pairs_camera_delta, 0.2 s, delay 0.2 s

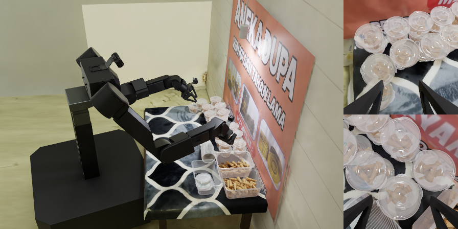R 292 135 1841, 34 51 79, 73 38 -56, 87. L 149 -101 2148, 73 61 30, -12 56 -82, 53. Camera 1264, 0 -83 -56

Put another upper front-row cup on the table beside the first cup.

R: position x=-4 y=+10 z=+6 rotation rx=+0.0 ry=-0.1 rz=+0.0 grip=-1 | L: position x=+12 y=-7 z=+13 rotation rx=+0.0 ry=+0.6 rz=+1.4 grip=+32
